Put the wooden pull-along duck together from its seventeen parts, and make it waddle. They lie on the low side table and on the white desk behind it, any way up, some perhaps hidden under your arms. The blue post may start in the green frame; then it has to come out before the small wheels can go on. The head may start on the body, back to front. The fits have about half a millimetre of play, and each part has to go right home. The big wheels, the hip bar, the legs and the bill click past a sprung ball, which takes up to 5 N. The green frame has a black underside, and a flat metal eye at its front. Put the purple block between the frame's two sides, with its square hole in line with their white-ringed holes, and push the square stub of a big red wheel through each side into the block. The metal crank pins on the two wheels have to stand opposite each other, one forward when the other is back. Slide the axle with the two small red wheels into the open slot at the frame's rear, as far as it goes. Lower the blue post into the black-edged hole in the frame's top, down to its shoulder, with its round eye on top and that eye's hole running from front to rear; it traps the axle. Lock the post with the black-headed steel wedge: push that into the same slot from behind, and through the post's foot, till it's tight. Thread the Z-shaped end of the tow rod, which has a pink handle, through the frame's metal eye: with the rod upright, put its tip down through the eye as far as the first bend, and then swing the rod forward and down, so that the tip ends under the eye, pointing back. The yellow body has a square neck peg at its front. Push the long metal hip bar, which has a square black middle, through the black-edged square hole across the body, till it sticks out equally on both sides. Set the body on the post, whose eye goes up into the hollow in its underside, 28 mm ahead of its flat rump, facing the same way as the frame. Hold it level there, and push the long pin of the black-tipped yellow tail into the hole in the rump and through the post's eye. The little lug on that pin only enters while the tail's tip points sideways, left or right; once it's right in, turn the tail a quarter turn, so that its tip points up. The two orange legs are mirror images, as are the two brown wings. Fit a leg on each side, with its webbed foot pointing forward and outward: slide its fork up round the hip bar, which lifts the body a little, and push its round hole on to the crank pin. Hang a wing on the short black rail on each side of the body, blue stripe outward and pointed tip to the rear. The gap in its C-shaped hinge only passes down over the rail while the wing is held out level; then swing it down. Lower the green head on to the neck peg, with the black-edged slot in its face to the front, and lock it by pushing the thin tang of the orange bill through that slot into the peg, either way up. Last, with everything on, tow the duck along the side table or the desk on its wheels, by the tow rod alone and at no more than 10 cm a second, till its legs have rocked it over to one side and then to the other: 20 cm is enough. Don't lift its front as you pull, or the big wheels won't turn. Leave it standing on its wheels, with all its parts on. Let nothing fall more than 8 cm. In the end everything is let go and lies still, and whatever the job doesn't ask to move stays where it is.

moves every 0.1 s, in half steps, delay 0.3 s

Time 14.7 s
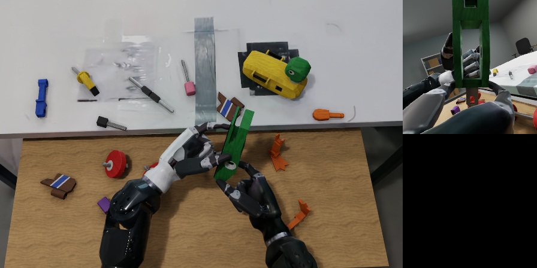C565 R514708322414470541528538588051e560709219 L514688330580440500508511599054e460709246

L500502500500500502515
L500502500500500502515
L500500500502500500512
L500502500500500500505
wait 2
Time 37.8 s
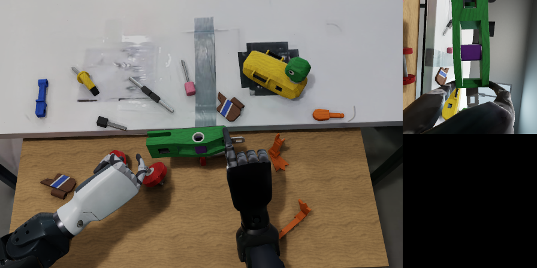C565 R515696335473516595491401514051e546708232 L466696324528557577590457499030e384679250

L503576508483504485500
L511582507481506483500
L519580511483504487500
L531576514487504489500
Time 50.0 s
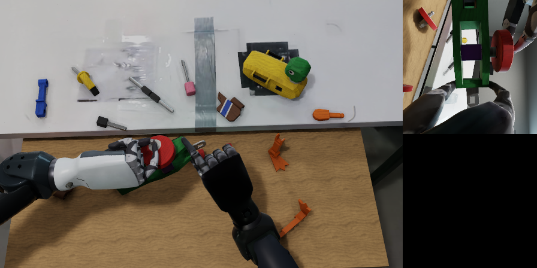C565 R496693329440521577482402513051e557706238 L480679326564544563576475440008e387666267

hold
L502504498
L502510498498498500496
L504514498
L504516498
L502512498
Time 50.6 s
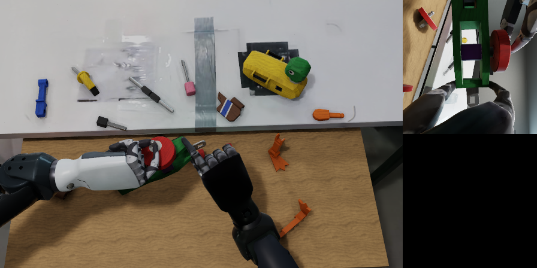C565 R497693329440521577482402513051e557706238 L480680326564544563576475440008e387667267

L502508498
L500508498
L500508498
L500508498
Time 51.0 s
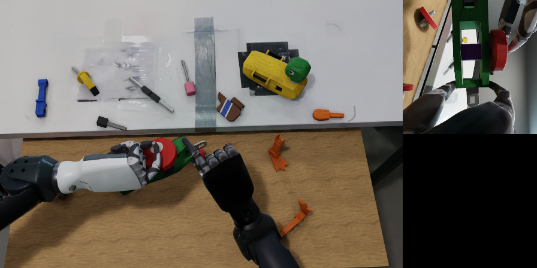C565 R497693329440521577482402513051e557706238 L481681326564544563576474441008e388668267

L500508498
L500506498
L500504500
hold
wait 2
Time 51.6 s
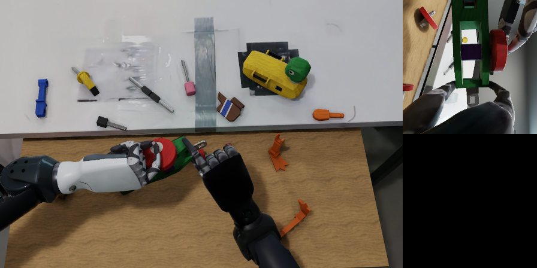C565 R497694329440521577482402513051e557706238 L481681326564543564576474441008e388668267

hold
hold
hold
L500498500500500500517
L500498500500500500517
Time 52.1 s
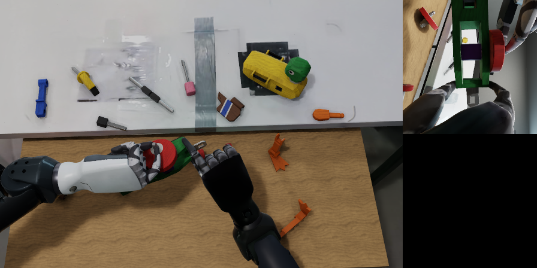C565 R497694329440521577482402513051e557706238 L481682326564544563577474441008e388668267

L500498500500500500510
hold
hold
hold
hold
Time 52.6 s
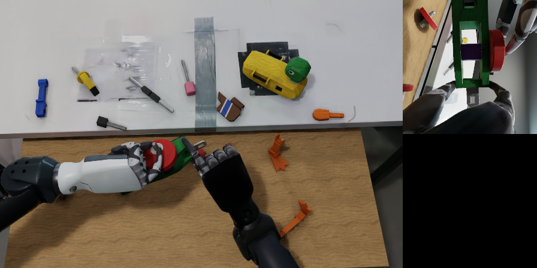C565 R497693328440521577482402513051e557706238 L481682326564544563577474441015e387668266

L485486489
L472476478
L461468487498492494508
L456464507495482490508
L464468525493474487513
L473468536491470485511
L477476538487470483514
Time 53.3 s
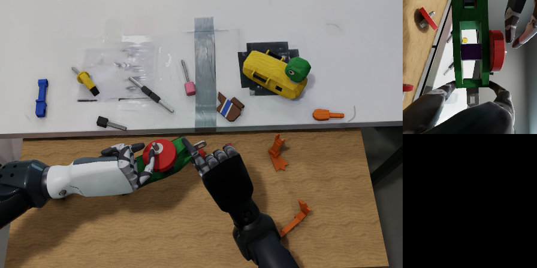C565 R497693328440521577482402513051e557706238 L476678324563544564578471444018e384666264

L477480538486472481511
L477488538487472483514
L477494536485470483511
L476500532483472483514
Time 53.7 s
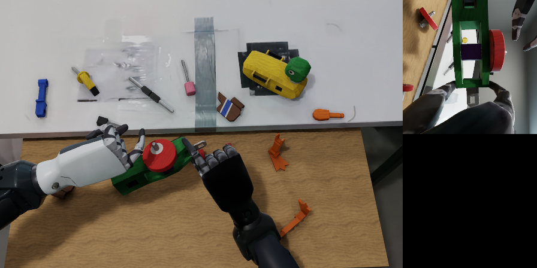C565 R497693328440521577482402513051e557706238 L470673331553543573584460463032e382666261

L476504530483472483511e515538487
L474510526481472483514e517542485
L476516522479474482511
L475526518479474484513
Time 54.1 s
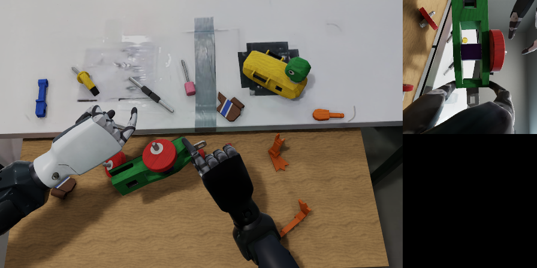C565 R497693328440521577482402513051e557706238 L465672339541546578584448486046e383669260

L475530518479474484510
L475530514477474482513
L475536512475476484511e527546482
L476540506475476484513e530552478
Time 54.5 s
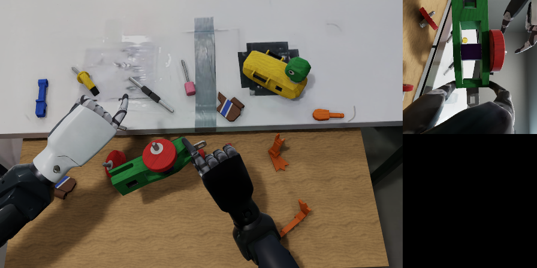C565 R497693328440521577482402513051e557706238 L459675344531554578579440510059e386676257

L478546502475476484510
Re508498505 L482554497473478484511
Re508498505 L482554495473478484508
L481554493473478484505e538550475
